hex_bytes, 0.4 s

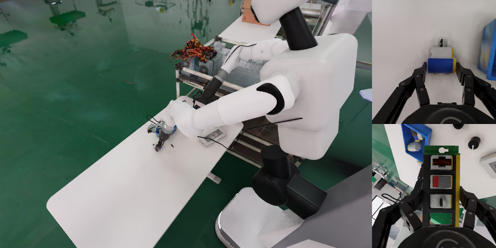R 72 797 905, -57 69 -44, 82 48 -31, 64. L -172 980 748, -30 94 16, 46 0 89, 54. Camera 997, 0 71 70, 100 0 0

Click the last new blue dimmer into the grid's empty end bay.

80080080080080080080C7FA8067F58027FC806ABD
